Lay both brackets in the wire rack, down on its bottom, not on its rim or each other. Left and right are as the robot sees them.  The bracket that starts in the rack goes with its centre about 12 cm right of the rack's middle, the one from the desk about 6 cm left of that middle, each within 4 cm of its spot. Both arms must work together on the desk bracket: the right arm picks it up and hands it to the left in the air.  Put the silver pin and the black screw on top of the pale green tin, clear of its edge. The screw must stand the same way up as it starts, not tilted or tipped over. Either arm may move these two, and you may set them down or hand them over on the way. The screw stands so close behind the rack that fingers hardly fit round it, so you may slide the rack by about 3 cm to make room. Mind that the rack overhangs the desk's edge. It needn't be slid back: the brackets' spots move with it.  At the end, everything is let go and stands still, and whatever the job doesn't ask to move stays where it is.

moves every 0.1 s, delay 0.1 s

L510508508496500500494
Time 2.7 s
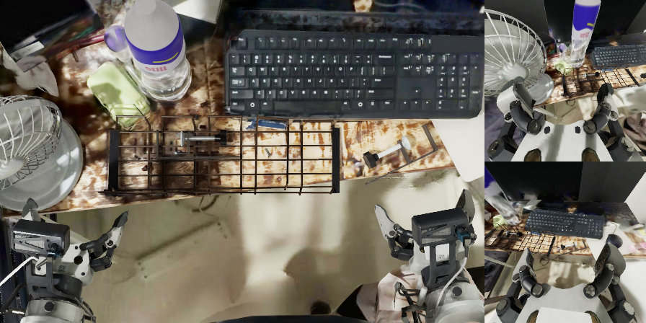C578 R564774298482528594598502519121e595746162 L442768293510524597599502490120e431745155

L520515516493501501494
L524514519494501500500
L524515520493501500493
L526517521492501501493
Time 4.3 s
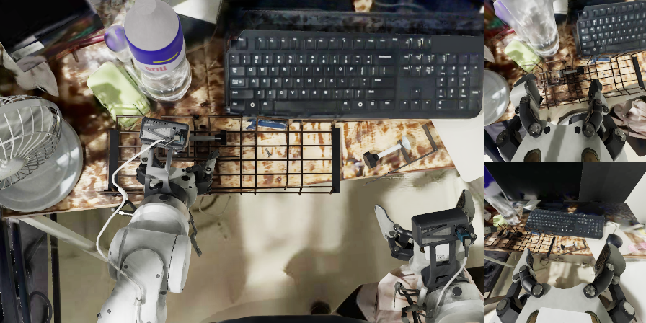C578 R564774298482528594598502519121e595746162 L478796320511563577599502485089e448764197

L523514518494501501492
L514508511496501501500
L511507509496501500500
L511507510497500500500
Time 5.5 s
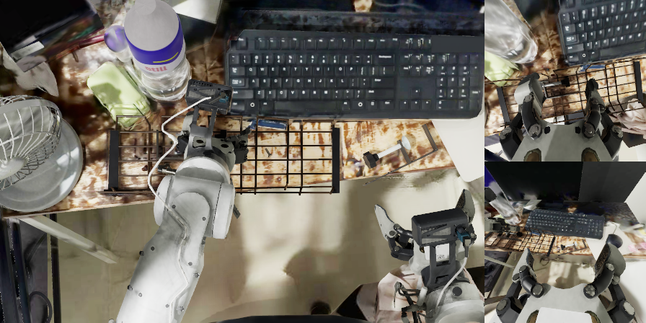C578 R564774298482528594598502519121e595746162 L491805330510575566598502483079e454762217

L503501502e494499507
Le493500505
hold
hold
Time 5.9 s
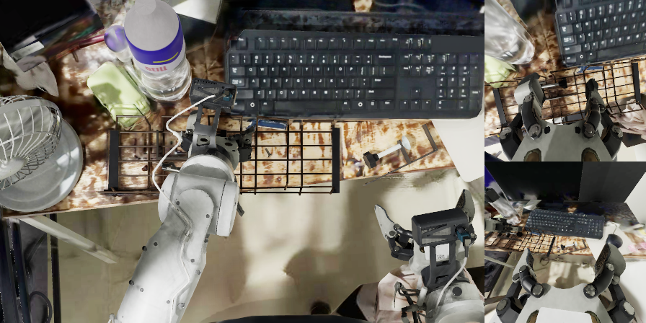C578 R564774298482528594598502519121e595746162 L492806330510575566598502483079e453762219

hold
L501511510
L502522518
L501517513
L501512510
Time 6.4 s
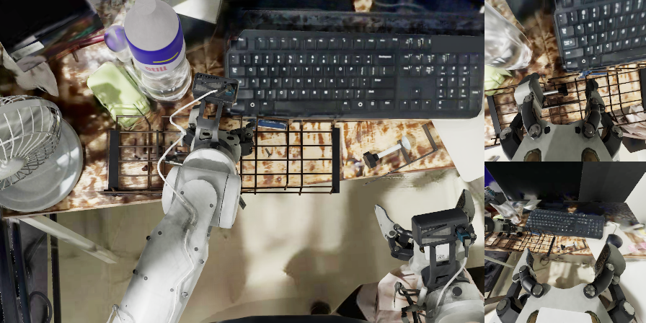C578 R564774298482528594598502519121e595746162 L492812335510575566598502483079e454761222

L502511511
L502509507e497497511
L501503502e495498506
L499499501500501500469
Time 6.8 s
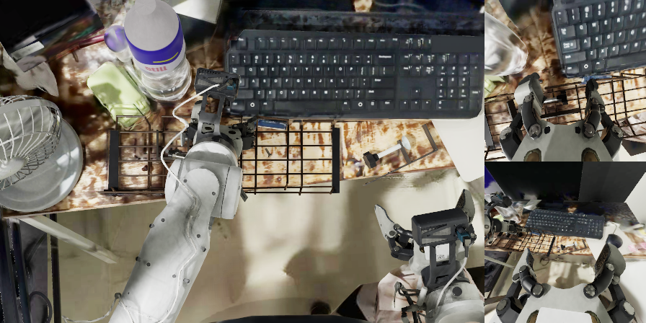C578 R564774298482528594598502519121e595746162 L493814337510575566599502483079e454760225

L500499500499500500469
L500499501500500500480
L500499501500500500485
L500499501500500500485
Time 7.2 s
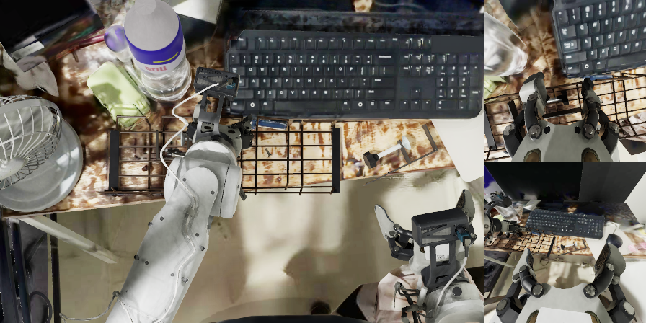C578 R564774298482528594598502519121e595746162 L493815337510575565598502483064e454760226

L500499501500500500485
L501499496
L501499491
L501499487
L500499487
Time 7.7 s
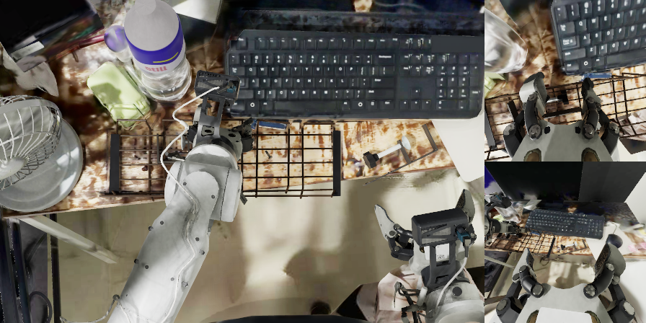C578 R564774298482528594598502519121e595746162 L493815335510575565598501483064e453761224

L500499492
L501499494
L501499493
L501499492
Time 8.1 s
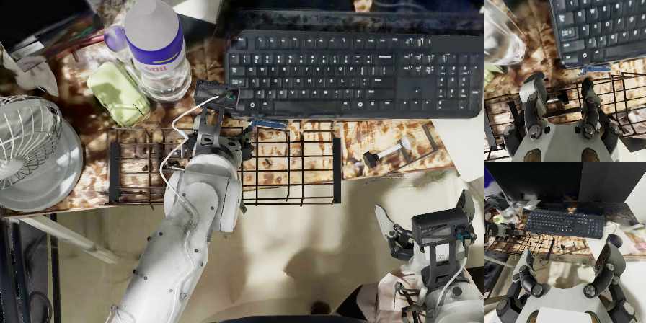C578 R564774298482528594598502519121e595746162 L493814332510575565598501483064e452762221

L500500494e493501497
L500500497e494501500
hold
L500499503
